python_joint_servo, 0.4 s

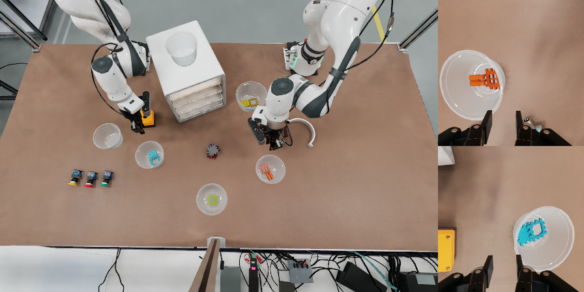R joints 2 -5 19 -150 -4 162 -78, 470 -353 158, 27 5 -96, 94 22 27, 34. L joints -13 15 -18 -122 28 144 20, 547 251 156, 24 8 -97, -91 -33 -25, 34. Camera 844 38 1050, -31 -2 -95, -1 100 -2
right.servo_j([0.028, -0.085, 0.334, -2.625, -0.062, 2.835, -1.363])
right.gripper.move(0.034)
left.servo_j([-0.218, 0.268, -0.317, -2.134, 0.497, 2.512, 0.340])
left.gripper.move(0.034)

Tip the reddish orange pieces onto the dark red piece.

right.servo_j([0.013, 0.028, 0.324, -2.550, -0.120, 2.867, -1.381])
left.servo_j([-0.233, 0.307, -0.307, -2.122, 0.557, 2.549, 0.328])
